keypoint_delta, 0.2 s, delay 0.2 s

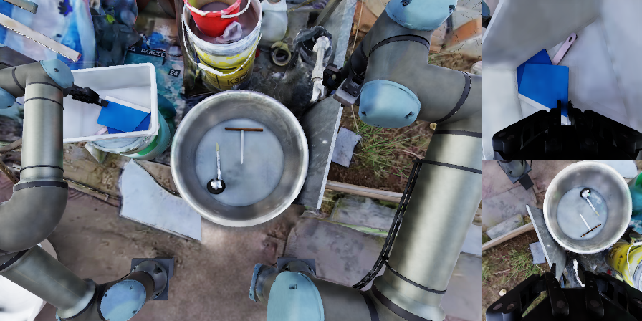R 266 561 287, 5 100 7, -82 0 57, 46. L -538 802 382, 55 83 -10, -82 56 15, 15. Camera 1202, 0 98 19, 100 0 0

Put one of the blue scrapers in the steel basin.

R500500500496500503504500498 L508449499512492497488508502
